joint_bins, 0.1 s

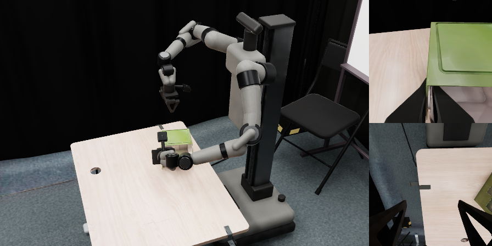R joints -22 80 -29 -138 -34 -47 -77, 308 -192 141, 1 -1 -100, 2 100 -1, 90. L joints -18 41 -28 -86 16 -12 -79, 436 85 79, -19 -87 -46, -98 21 0, 7. Camera 846 1495 1245, -28 -77 -56, -94 34 0

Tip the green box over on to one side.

128 128 128 128 128 128 128 253 128 129 129 128 127 127 129 0
